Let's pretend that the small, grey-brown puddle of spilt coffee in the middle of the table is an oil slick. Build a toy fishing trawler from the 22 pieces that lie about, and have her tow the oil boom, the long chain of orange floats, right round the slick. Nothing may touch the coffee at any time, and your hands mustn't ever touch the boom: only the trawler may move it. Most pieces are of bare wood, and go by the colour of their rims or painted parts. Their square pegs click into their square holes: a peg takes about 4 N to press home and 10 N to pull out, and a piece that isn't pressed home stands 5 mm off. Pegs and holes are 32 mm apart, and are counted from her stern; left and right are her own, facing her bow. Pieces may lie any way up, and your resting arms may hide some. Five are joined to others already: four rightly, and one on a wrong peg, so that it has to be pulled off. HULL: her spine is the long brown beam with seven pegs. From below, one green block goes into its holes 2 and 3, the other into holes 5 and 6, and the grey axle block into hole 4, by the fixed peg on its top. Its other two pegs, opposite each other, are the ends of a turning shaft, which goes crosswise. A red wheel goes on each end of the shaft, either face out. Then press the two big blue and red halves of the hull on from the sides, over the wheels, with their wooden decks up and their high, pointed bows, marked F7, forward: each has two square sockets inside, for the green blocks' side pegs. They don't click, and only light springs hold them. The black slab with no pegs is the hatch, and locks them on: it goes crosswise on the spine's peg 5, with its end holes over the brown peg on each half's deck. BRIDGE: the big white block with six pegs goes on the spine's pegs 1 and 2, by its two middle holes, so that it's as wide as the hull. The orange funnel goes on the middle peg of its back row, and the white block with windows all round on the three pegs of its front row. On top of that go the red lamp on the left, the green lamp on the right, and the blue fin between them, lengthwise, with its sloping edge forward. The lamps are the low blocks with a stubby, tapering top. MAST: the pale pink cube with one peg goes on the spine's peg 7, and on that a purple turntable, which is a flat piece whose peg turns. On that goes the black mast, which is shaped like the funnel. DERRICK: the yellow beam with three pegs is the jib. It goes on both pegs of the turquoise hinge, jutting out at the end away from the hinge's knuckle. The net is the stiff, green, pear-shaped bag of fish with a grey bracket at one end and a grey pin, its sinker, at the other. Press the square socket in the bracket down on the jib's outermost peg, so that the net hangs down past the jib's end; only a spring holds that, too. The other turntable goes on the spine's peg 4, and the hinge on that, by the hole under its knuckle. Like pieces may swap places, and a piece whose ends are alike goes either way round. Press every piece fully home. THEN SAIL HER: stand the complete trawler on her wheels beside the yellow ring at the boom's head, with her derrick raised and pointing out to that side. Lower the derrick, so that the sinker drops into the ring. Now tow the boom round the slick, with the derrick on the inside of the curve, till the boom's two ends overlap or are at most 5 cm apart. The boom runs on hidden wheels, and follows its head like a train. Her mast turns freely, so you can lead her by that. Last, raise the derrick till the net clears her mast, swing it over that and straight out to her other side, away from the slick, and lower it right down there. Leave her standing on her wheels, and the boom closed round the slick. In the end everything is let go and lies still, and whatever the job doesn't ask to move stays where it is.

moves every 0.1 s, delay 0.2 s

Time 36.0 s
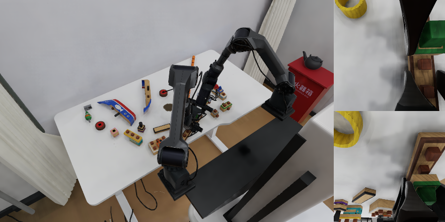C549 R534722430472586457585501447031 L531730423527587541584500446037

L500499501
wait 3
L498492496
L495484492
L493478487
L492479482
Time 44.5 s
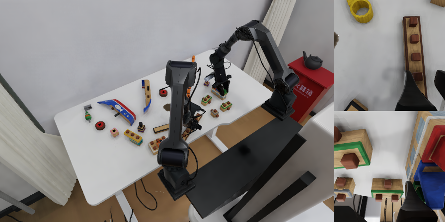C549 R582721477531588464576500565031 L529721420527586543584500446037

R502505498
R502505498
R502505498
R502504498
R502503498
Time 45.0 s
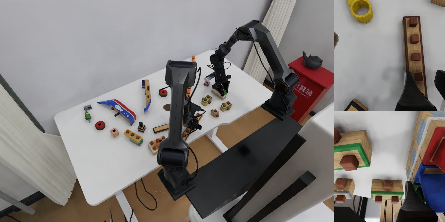C549 R582721477531588464576500565031 L529721420527586543584500446037

R502502499
R501502499
R501502499
R502502499
R502503498
R502503498
R502502499
R501502499
R501503499
R502500498
R502498498
R502498498500501499522
R501498499500501500522
R501498499500501500518
R501497499
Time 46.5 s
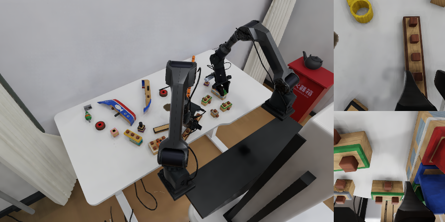C549 R582722477530589464576500565034 L529721420527586543584500446037

R501496499
R501496498
R501496498
R501496499
R501497499
R501497499
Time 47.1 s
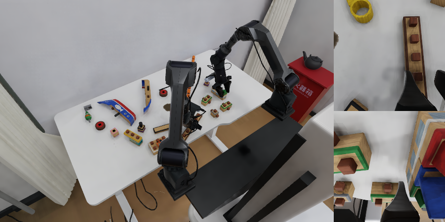C549 R582723477529589465576500564051 L529721420527586543584500446037

R500498500
hold
hold
hold
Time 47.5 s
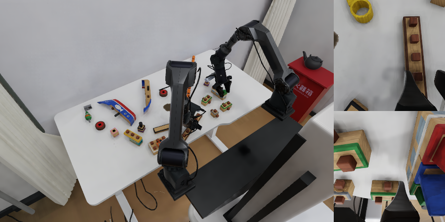C549 R583722477530589464576500564051 L529721420527586543584500446037

hold
R497492503 L494495503500498501500
R495484506 L487489505500495502500
R491467509500499500527 L472477508499490504500
R488454512500499501527 L459468509498486506500
R479449504500495505514 L450462506496482506500
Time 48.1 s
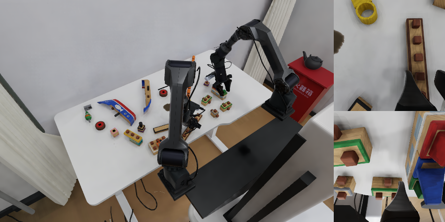C549 R582719478530588464576501564058 L526718421525586544585502448037

R471449495499491509500 L447459502496480506500
R466468489499488512500 L453463495495482504500
R464484486499487513500 L460468492496484503500
R465496485499487513500 L465472490496485502500
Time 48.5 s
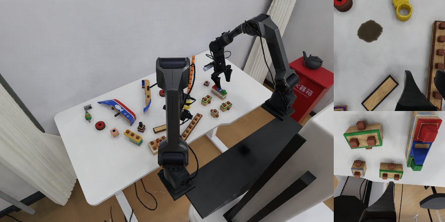C549 R578704480527589464575503566078 L513707424513589545592506461037

R474500491500491510500 L477482492497490502500
R472504492501491510500 L478481490497489501500
R469506491501490512500 L476478487497489501500
R464508489501489513500 L472473485497487501500
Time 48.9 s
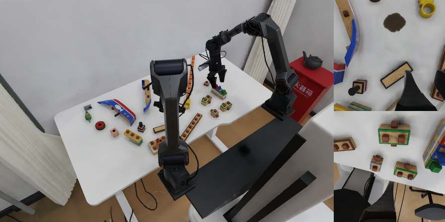C549 R568700474521591464565515575078 L500696421501590543597509478037

R471507492502491511500 L480481488498490500500
R471508490502491511500 L482481485498490500500
R469509488502490511500 L481479481497488500500
R466510485501488513500 L476474477497486500500
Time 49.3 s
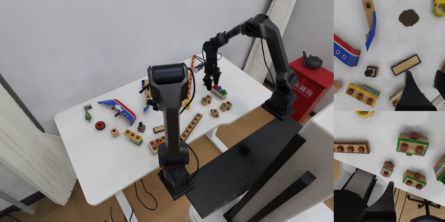C549 R559701470514593465556521580078 L492688417495591541599511489037

R473509488501491510500 L483482483497489500500
R472509488501491510500 L485482480497490500500
R470509486502490511500 L485480476498488499500
R466509483502489513500 L482476471498486499500
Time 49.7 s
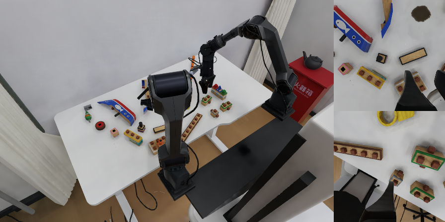C549 R552703466507594466546527585078 L486680411489592538599511501037

R472507487502491510500 L488483478498489499500
R472507486502491510500 L491484476498488498500
R470508484503490511500 L492481472498487497500
R466508482503489513500 L490478466498485497500
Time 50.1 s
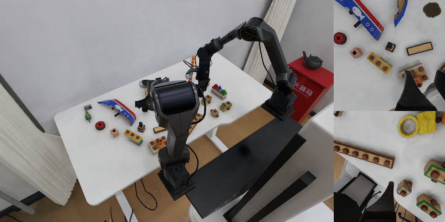C549 R545705461501594466536531588078 L481674404484592535599512512037

R473507486503491511500 L494485475498489497500
R472506484503491511500 L497486473498489497500
R470506481503490512500 L499484469498487496500
R467507478503489513500 L500482464498485496500
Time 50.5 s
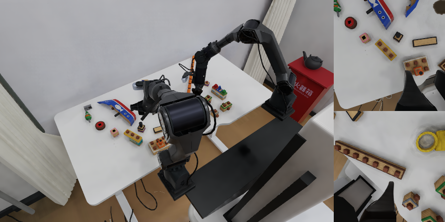C549 R537707455494594467523533591078 L477666394480593531596512526037

R464507473504487515500 L502486469498487496500
R462507471505487516500 L503490475499490496500
R466506474505488514500 L503493482499493497500
R467506473506488514500 L503496490500496497500
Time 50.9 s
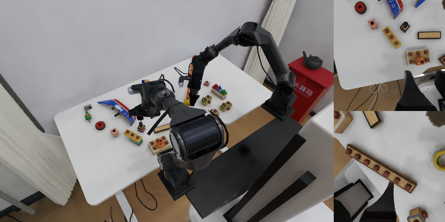C549 R529708447486593467508534594078 L477661384478594527592510538037

R467505471506488514500 L503499497
R469505474506489514500 L503500500
R469504471507489514500 L502500501
R469505469507488515500 L502500501
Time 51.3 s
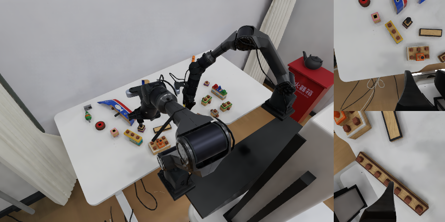C549 R520709438478592468491531595078 L477659380479594525590509543037

R472504471507489513500 L502500501
R473504469508489513500
R472504467509489514500
R474504469509489513500
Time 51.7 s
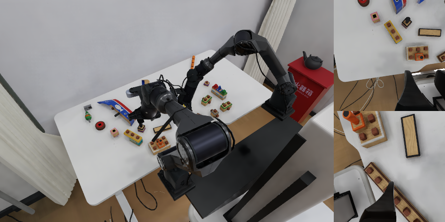C549 R512711428470590469475524594078 L477659380479594526590508543037

R475505467509490512500
R475506466509490511500
R474507463509490511500
R481505474507493509500
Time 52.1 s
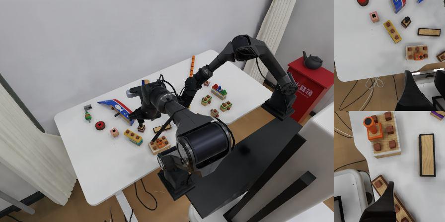C549 R506712417463588471462514592078 L477659380480595526590508543037

R481506477506496507500
R480506479505497505500
R479506480504499505500
R482506480504498504500
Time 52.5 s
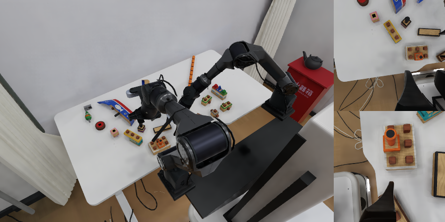C549 R502714408459587473454506589078 L477659380480595526590508543037

R485505483504498504500
R487504487503498504500
R488503490503498504500
R488503492503499504500
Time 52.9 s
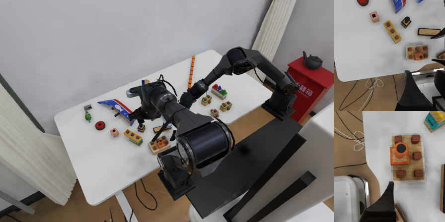C549 R497716401458587474453503588078 L477659380480595526590508543037

R488503492503499503500
R489503491502499503500
R489502491502499503500
R491502491502499503500
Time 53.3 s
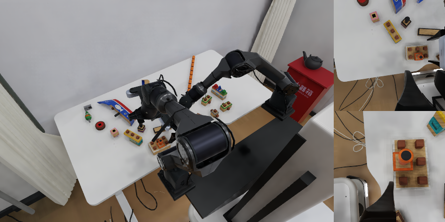C549 R495718399457587475453502588078 L477659380480595526590508543037

R493501493502499502500
R494501495502499502500
R495501496502499502500
R496500496501499502500
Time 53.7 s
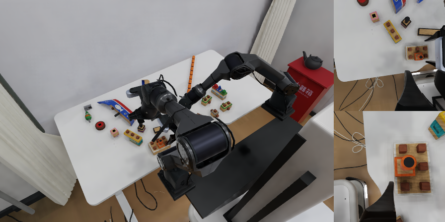C549 R493718398457587475453501588078 L477659380480595526590508543037

R497500496501498502500
R497500495501498502500
R496500496501498502500
R497500498
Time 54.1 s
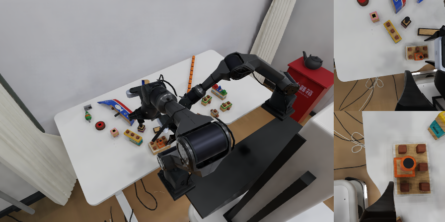C549 R493718398457587476453501588078 L477659380480595526590508543037

R498500500
R498499501
hold
hold
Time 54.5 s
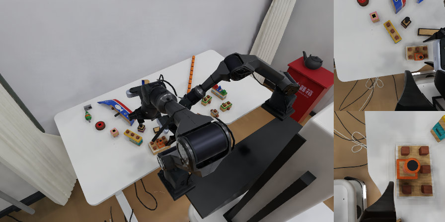C549 R493718397456586476451500587078 L477659381480595526590508543037

hold
R496505498
R492510495
R490515493
R491516493501500500500
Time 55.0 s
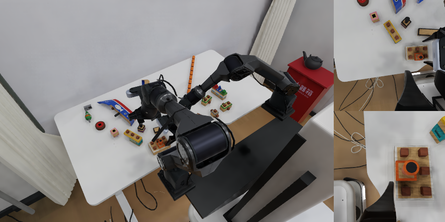C549 R491719397455586476451499587078 L477659381480595526590508543037

R493514494
R495512495
R496509496
R498508497
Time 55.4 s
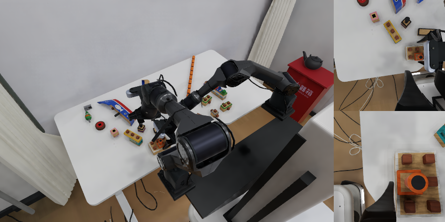C549 R488724395454586476452499588078 L477659381480595526590508543037

R499509496
R500509496
R500509496
R502506497
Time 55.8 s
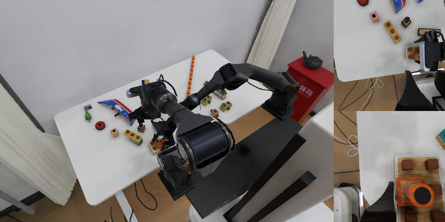C549 R486726394453585477453498588078 L477659381480595526590508543037

R503504498
R504502499
R503502499
R504502499500499498460
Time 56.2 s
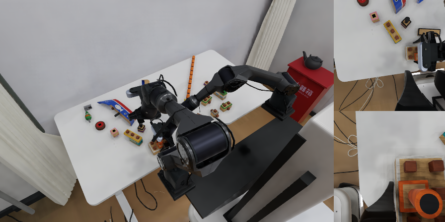C549 R485728393453585477453498588078 L477659381480595526590508543037

R504502499500499498460
R503501500500499499460
R503501500500499499460
R503501500500499499460
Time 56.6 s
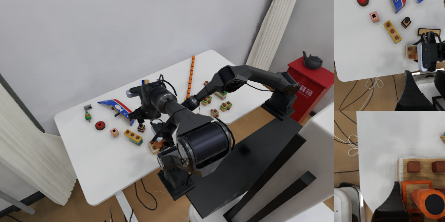C549 R485728393454585477452498588063 L477659381480595526590508543037

R502501500500499499460
R502501500
hold
hold
hold
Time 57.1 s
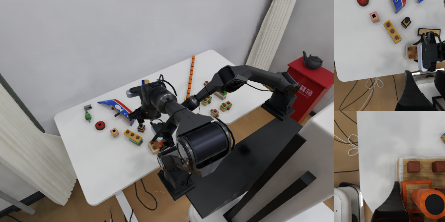C549 R485728393454585476452498588063 L477659381480595526590508543037

hold
R501492501
R501483501
R505477514501504500490
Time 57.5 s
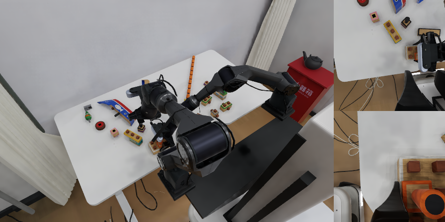C549 R485728393454586476451498587063 L477659381480595526590508543037

R504472527502508501490
R500471530502509503490
R499477537503511505490
R501482542503512506490
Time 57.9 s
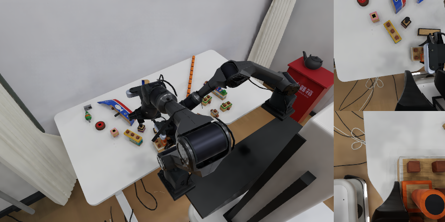C549 R491725394460589477452501587063 L477659381480595526590508543037

R504486545503513506490
R500488535503510506490
R502487534503510506490
R506485535503510506490
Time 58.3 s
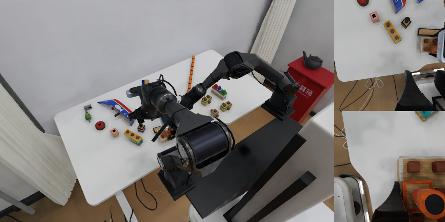C549 R496722406459590484461499592063 L477659381480595526590508543037

R510485539503511506490
R504486533502509506490
R506486532502509506490
R510485532502510506490
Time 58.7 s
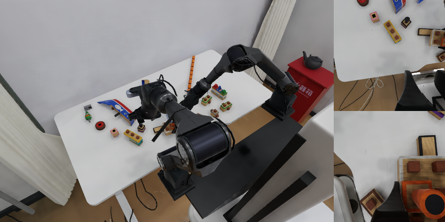C549 R503721417458590491471496596063 L477659381480595526590508543037

R515485535503511506490
R508487529502509506490
R510486528502509507490
R514485529502509507490
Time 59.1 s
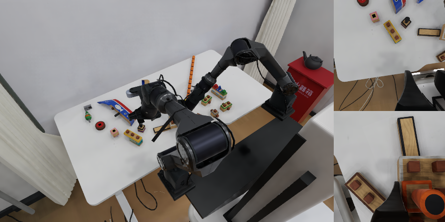C549 R510719426458591497479494598063 L477659381480595526590508543037

R520484531502510506490
R512486525502508506490
R513486525502508506490
R516485526502509507490
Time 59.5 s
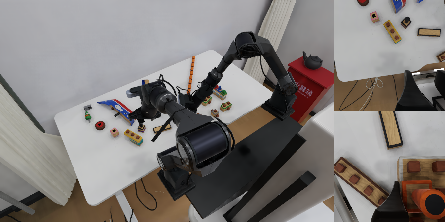C549 R519717434458591502488492599063 L477659381480595526590508543037

R521484530502510507490
R513486524501508507490
R511486526501509507490
R513485529501510507490
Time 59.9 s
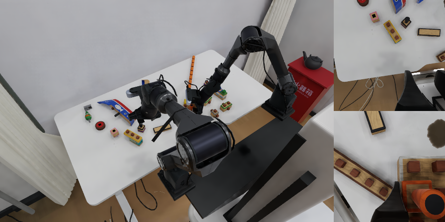C549 R528715440458590506496491600063 L477659381480595526590508543037

R517484534501512506490
R511486528501509506490
R509486530501510506490
R510486534501511507490
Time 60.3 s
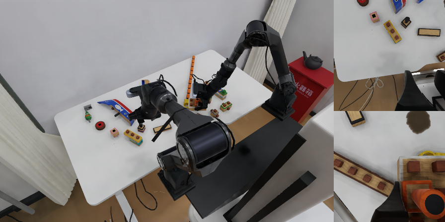C549 R536713448458590511506491599063 L477659381480595526590508543037

R513485539501513507490
R507487531501510506490
R508487531501510506490
R510487534502511506490
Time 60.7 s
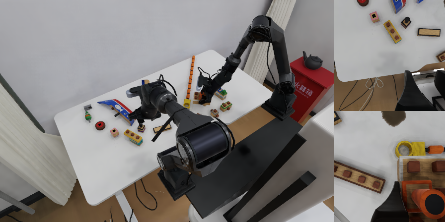C549 R543711458459590515518492598063 L477659381480595526590508543037

R515487539501513506490
R509488531502510506490
R511487530502510506490
R515487532502511506490
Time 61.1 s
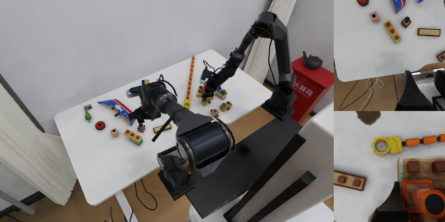C549 R550708469460590520532493594063 L477659381480595526590508543037

R520486536502513506490
R513488529502511506490
R515488528502511506490
R519487529502511505490
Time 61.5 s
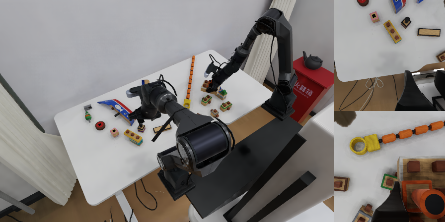C549 R558706477463589525544493590063 L477659381480595526590508543037

R524486533502513505490
R517488526503510505490
R520489523502511505490
R525489523502512504490
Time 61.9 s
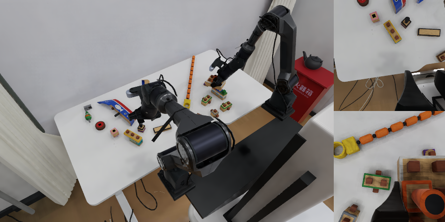C549 R565704484464589529554494584063 L477659381480595526590508543037

R530488527502514505490
R521489522503511505490
R522489520503511505490
R526488520503512504490
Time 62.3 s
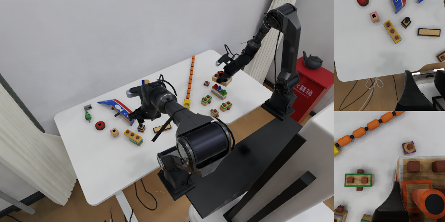C549 R576703491469589534566495575063 L477659381480595526590508543037

R532487523503514505490
R523488519503510504490
R525489516503511504490
R530489514503512504490
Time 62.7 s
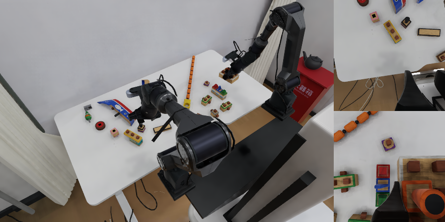C549 R585701495473589538575495566063 L477659381480595526590508543037

R537489514503514504490
R527490512503511504490
R526489511503511504490
R530489510503513504490
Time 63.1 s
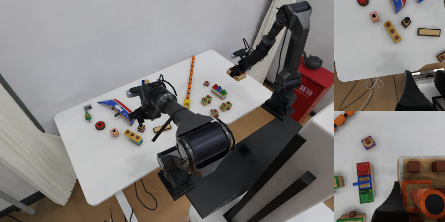C549 R597699499477588541584496555063 L477659381480595526590508543037

R537488510503515504490
R526490508503511503490
R527491505503511503490
R532492502503513503490
